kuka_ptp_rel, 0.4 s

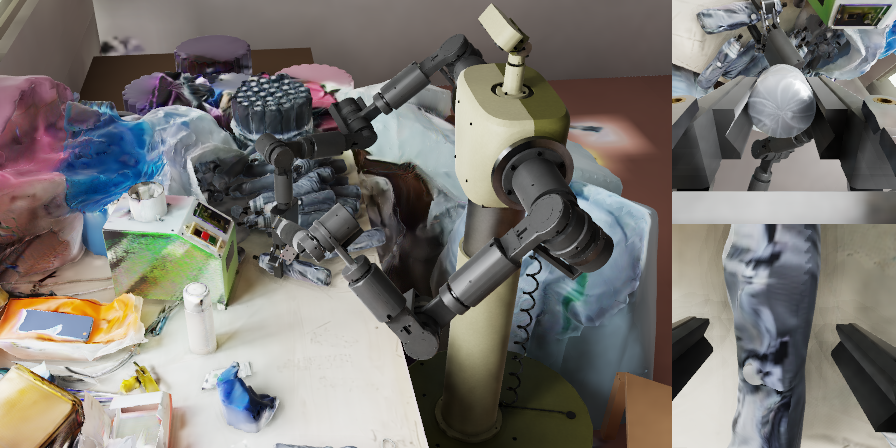R joints -40 90 58 -54 25 98 58, 497 -186 22, 0 0 -100, -53 -85 0, 75. L joints -131 -90 107 -99 -65 95 -108, 484 82 324, 6 -87 -50, 83 -23 51, 31. Camera 533 1500 1315, -8 -82 -56, -99 10 0

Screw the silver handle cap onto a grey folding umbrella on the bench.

R: PTP_REL {A1 0.18, A2 0.22, A3 -0.05, A4 0.34, A5 -0.20, A6 0.02, A7 -0.17}
R: GRIP(34.6)
L: GRIP(0.0)
